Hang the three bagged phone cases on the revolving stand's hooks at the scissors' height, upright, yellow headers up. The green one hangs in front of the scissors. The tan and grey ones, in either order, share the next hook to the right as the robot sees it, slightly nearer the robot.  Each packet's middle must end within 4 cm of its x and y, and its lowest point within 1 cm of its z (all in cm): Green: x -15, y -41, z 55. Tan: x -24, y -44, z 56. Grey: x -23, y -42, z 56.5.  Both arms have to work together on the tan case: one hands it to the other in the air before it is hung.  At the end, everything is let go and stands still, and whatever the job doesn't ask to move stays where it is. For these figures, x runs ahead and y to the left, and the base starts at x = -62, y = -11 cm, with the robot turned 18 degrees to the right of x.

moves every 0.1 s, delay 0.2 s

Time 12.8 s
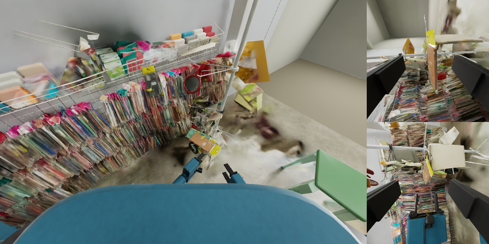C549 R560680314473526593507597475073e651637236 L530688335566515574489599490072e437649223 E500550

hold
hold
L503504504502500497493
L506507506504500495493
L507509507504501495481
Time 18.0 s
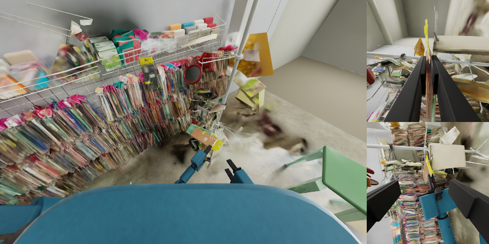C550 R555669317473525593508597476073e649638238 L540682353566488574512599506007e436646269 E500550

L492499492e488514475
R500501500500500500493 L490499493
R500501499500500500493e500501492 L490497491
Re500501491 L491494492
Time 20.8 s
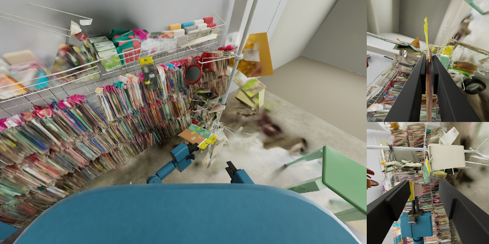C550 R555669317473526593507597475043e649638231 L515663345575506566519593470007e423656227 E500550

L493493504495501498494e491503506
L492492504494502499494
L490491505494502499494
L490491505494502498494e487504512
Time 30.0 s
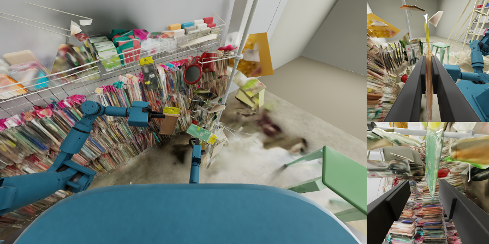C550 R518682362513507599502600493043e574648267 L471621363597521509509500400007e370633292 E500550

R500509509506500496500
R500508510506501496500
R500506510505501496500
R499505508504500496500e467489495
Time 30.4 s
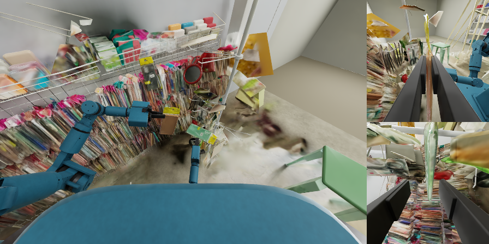C550 R519686367514497599509600502043e564645267 L471621363597521509509500400007e370633292 E500550

R500505508504500497500
R499503506504500498500
R498500505503500499500
R500503507
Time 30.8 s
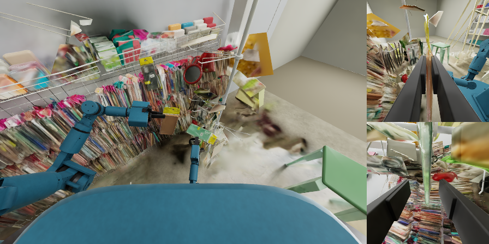C550 R518687371514490599513599508043e553642265 L471621363597522509509500400007e370633293 E500550

R501500507
R501500507 L500498500
R501500506 L500498499
R501501505500501499500
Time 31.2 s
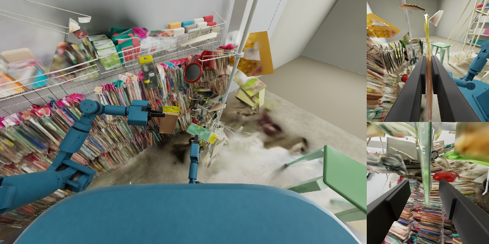C550 R524688371514490598513599509043e556643263 L477622362597521508508500400007e375636293 E500550

R501501505
R500500504
R500501504e507502509
R500500504e506500510
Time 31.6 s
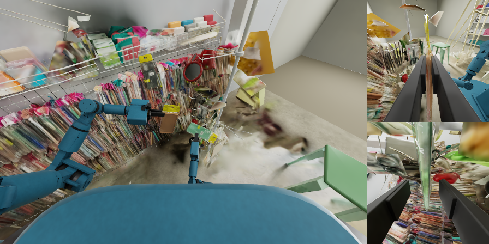C550 R523687374515489598514599509043e554642264 L475621362597521508508500400007e373635294 E500550

R499499503502499499500
R500500503
R499500502e505499510
R500501502e507497513
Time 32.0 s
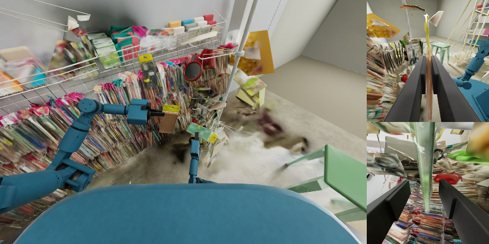C550 R524686376516488598515598510043e555642267 L475620362597521508508500400007e373635294 E500550

R499499504
R499497503 L500498500
R500499502
R500500502
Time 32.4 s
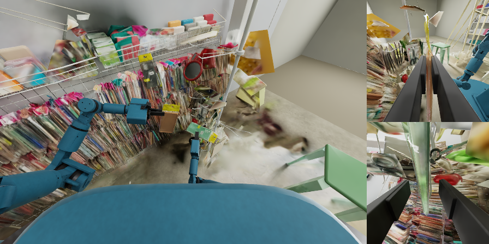C550 R524686376515488598514598510043e555642269 L475619362597521508508500400007e373634294 E500550

R500499502e502495508
R500498502e502495509
R500499503
R500499503
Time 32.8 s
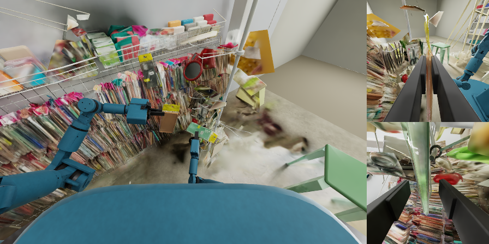C550 R524685377515488598514599510043e555642270 L475619362597521508508500400007e373634294 E500550

hold
R500499501500500500460e500495505
R500499500500500500460e501495505
R500499500500500500471
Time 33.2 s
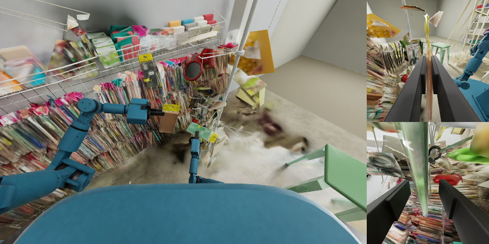C550 R524685378515488598514599510029e555642271 L475619362597521508508500400007e373634294 E500550

R500500500500500500487
R500500500500500500492
R500499500500500500492
R500499500500500500492
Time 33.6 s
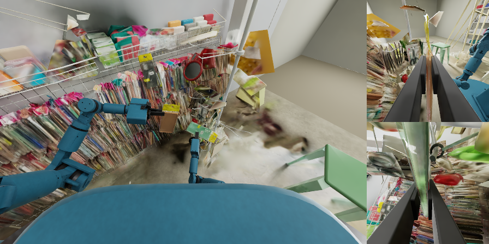C550 R524685378515488598514598510009e556641272 L475619362597521508508500400007e373634294 E500550

hold
hold
hold
hold
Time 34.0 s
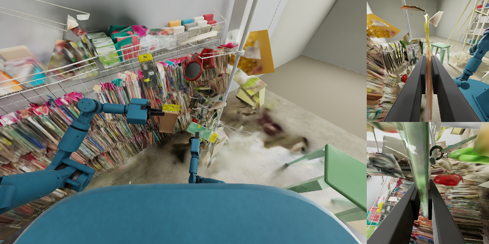C550 R524685378516488598514599510009e556641272 L475619362597521508508500400007e373634294 E500550

R498499497
R497498495
R495497492e509496515
R494497490e509496514
R493495491
R495497492
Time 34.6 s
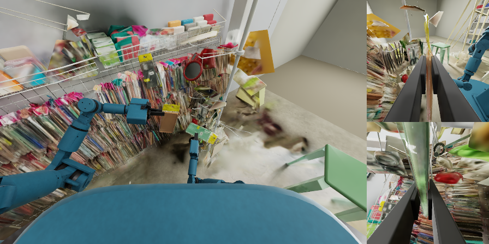C550 R522685374516488598514599510009e557640275 L475619362597521508508500400007e373634294 E500550

R495496492
R494494490499499499492
R494494490
R494495491e502501499
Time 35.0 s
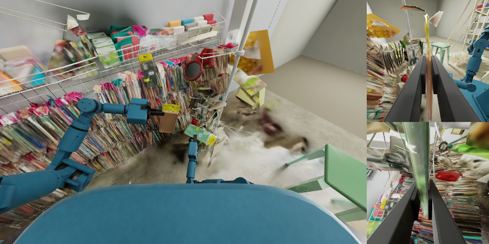C550 R519683370515489598515599509009e559640278 L475619362597521508508500400007e373634294 E500550

R494495491500500499492e501501496
R492493488499499495492
R490490487498497491492
R492491493497495489492
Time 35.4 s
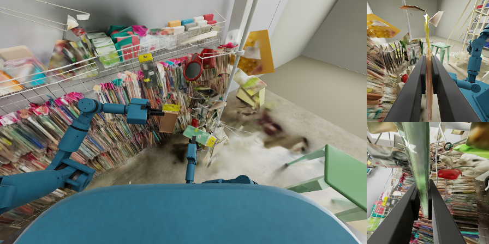C550 R516680365513489598519598508009e562639281 L475619362597521508508500400007e373634294 E500550

R496493498497495486492
R498493501497495485492
R497494502497494485492
R498494501497494485492
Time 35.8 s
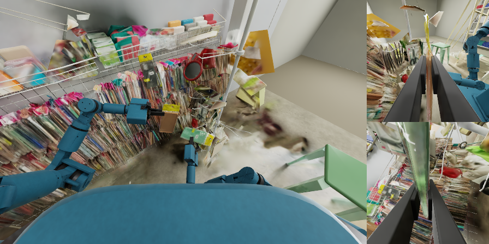C550 R513677363504492600538592506009e568636289 L475619362597521508508500400007e373634294 E500550

R498493501496494485492
R497493502496494485492e519492516
R498494502497495485492e517492513
R499495501497495486492
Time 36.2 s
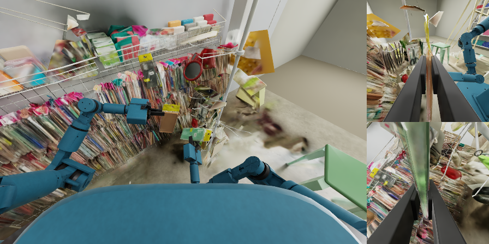C550 R511674363493498600559580506009e575632298 L475619362597521508508500400007e373634294 E500550

R497493501497494485492
R498493501497494485492
R497494501497495485492
R497494501497495485492
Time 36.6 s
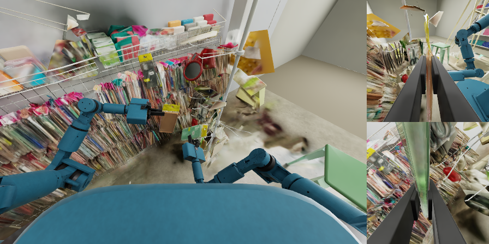C550 R510673363485505599575565508009e581626304 L475619362597521508508500400007e373634294 E500550

R497493501496494485492e514488512
R497493502496494485492e515489510
R498494501497495486492
R498493501497495485492
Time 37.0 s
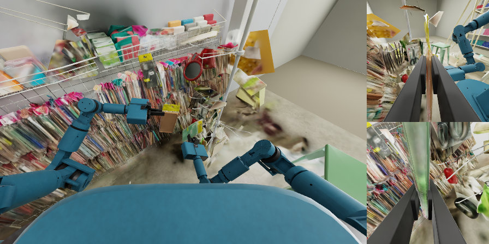C550 R509671363478516596588545512009e585620311 L475619362597521508508500400007e373634294 E500550

R497493501497494485492
R497490503497494486492e513490507
R497488505497495485492e515494505
R499483510496496486492
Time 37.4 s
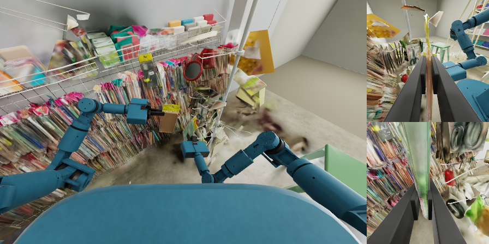C550 R507668364475526593595523519009e587612316 L475619362597521508508500400007e373634294 E500550

R497476514497495488492
R500474518498496490492e515484509
R505477520498497492492e520492504
R506488513499499496492
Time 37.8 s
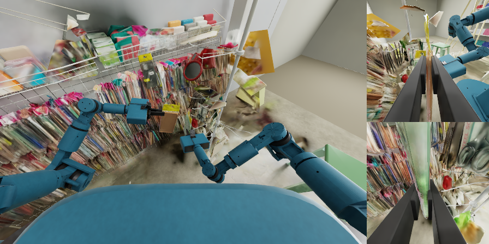C550 R506659369475535590597504526009e592606320 L475619362597521508508500400007e373634294 E500550

R504495506
R503498502e511515492
R502498502e513521489
R503501502499500500492
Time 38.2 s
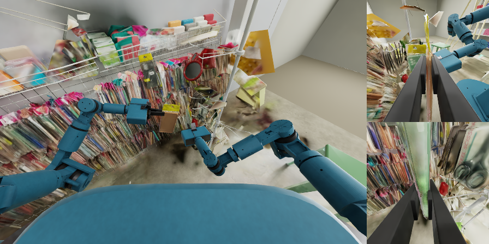C550 R508656372475537589596501527009e597605320 L475619362597521508508500400007e373634294 E500550

R503499502
R502498502e508515490
R502498502e508521487
R503501501499501500492
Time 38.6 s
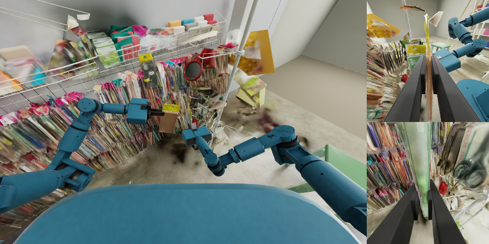C550 R509656373474537589596501527009e600610317 L475619362597521508508500400007e373634294 E500550

R502499501
R501499501e505512491
R502500501e506515489
R503502500
